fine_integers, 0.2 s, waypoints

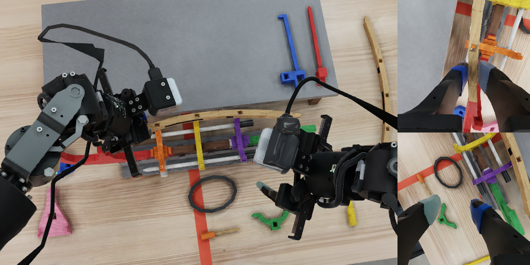R 234 -98 170, 24 52 -82, 90 -43 -1, 35. L 335 76 119, 7 -33 -94, -97 -23 1, 10. Camera 130 14 824, 26 -3 -97, -12 -99 0
23445,-9762,17009,-23062,-14515,-7099,3534,33525,7570,11935,22726,-17985,3871,969

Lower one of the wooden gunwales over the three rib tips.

23449,-9749,17011,-23053,-14510,-7107,3556,33675,7796,12086,22880,-17885,3970,0
